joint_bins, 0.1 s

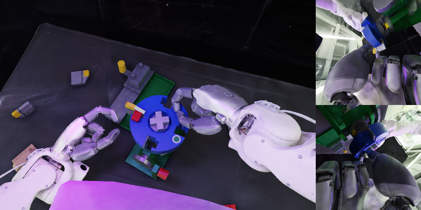R joints 108 -44 -34 105 -59 -13 -1, 424 20 212, -16 71 -68, -97 -22 -1, 0, tips -36 -92 189, -35 -94 191, -21 -75 99, -2 -79 92, 15 -87 82. L joints -12 -46 70 108 -72 -17 27, 366 149 189, 34 -94 5, 94 34 -4, 18, tips -43 83 195, -42 109 195, -20 75 102, 0 77 96, 19 83 84. Camera 187 3 796, 38 9 -92, 24 -97 0

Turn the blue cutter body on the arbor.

128 127 128 129 128 128 128 0 128 128 128 128 128 128 128 128 128 128 128 128 128 128 128 128 128 128 128 128 128 128 55 128 128 128 128 128 128 128 128 128 128 128 128 128 128 128
